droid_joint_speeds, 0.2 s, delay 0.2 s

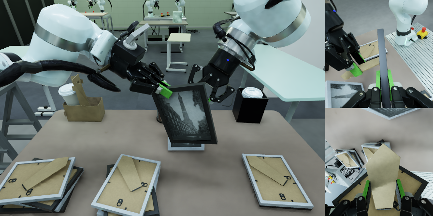R joints 28 -7 -3 -116 36 109 34, 420 -59 272, -18 52 -83, -34 -83 -44, 49. L joints -33 -13 11 -124 -63 102 115, 377 31 331, -29 -84 -46, -93 37 -8, 14. Camera -68 47 565, 84 0 -54, 0 -100 0

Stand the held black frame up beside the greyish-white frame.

[0.00, -0.02, 0.00, -0.02, 0.00, 0.03, -0.02, 0.83, 0.00, 0.00, 0.00, 0.00, 0.00, 0.00, 0.00, 1.00]
